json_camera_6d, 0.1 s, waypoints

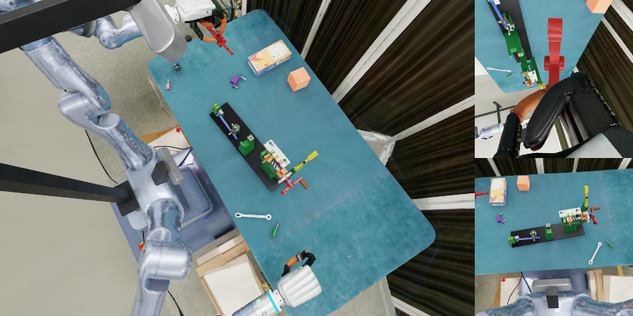R 196 302 725, 5 -67 74, 78 -44 -45, 17, tips -34 96 111, -58 112 138, -43 77 79, -57 76 66, -73 78 56. L -61 -384 742, 62 57 54, 74 -66 -15, 20, tips 12 95 117, 35 119 140, 30 83 80, 44 81 69, 59 84 56. Camera 1051, 0 -24 -97
{"right": {"position": [0.196, 0.302, 0.725], "rotation": [-0.629, -0.598, -0.497, 0.776, -0.441, -0.451], "gripper": 0.017, "thumb": [-0.034, 0.096, 0.111], "index": [-0.058, 0.112, 0.138], "middle": [-0.043, 0.077, 0.079], "ring": [-0.057, 0.076, 0.066], "little": [-0.073, 0.078, 0.056]}, "left": {"position": [-0.061, -0.384, 0.742], "rotation": [-0.270, -0.497, 0.825, 0.738, -0.656, -0.154], "gripper": 0.020, "thumb": [0.012, 0.095, 0.117], "index": [0.035, 0.119, 0.140], "middle": [0.030, 0.083, 0.080], "ring": [0.044, 0.081, 0.069], "little": [0.059, 0.084, 0.056]}}

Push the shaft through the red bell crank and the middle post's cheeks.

{"right": {"position": [0.196, 0.302, 0.724], "rotation": [-0.629, -0.599, -0.495, 0.775, -0.443, -0.450], "gripper": 0.000, "thumb": [-0.035, 0.096, 0.111], "index": [-0.058, 0.111, 0.138], "middle": [-0.043, 0.077, 0.079], "ring": [-0.057, 0.076, 0.066], "little": [-0.073, 0.078, 0.056]}, "left": {"position": [-0.051, -0.375, 0.735], "rotation": [-0.261, -0.486, 0.834, 0.746, -0.650, -0.144], "gripper": 0.000, "thumb": [0.013, 0.095, 0.118], "index": [0.035, 0.119, 0.140], "middle": [0.030, 0.083, 0.080], "ring": [0.044, 0.081, 0.069], "little": [0.059, 0.084, 0.056]}}
